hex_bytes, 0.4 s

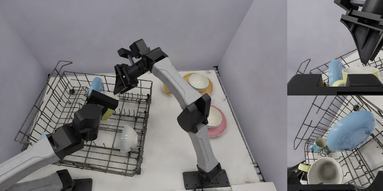R -109 596 432, -81 56 -14, 40 71 58, 49. L -203 570 371, -3 22 98, 83 56 -10, 8. Camera 844, 0 82 57, 100 0 0

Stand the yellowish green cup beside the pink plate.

8047FF88A8028057FB53F8058027FF7FF80580AFFF
